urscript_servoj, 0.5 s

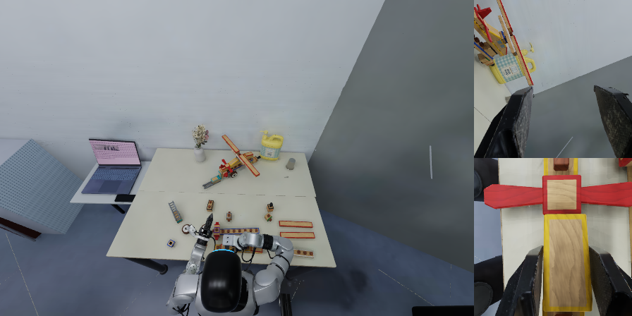R joints -60 -42 57 -33 53 76 16, 195 -8 43, 1 44 -90, 100 -2 0, 31. L joints 6 23 -16 -42 -89 -8 6, 289 96 213, 92 -29 28, -34 -16 93, 50. Camera -57 -44 1066, 65 2 -76, 3 -100 -1
servoj([-1.0451, -0.7314, 0.9906, -0.5807, 0.9282, 1.3212, 0.2862]) # right
rq_move(158) # right
servoj([0.1097, 0.3971, -0.2788, -0.7365, -1.5607, -0.1316, 0.1125]) # left
rq_move(99) # left

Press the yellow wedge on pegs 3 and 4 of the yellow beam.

servoj([-1.0367, -0.7246, 1.0030, -0.5832, 0.9231, 1.3236, 0.2652]) # right
rq_move(255) # right
rq_move(98) # left
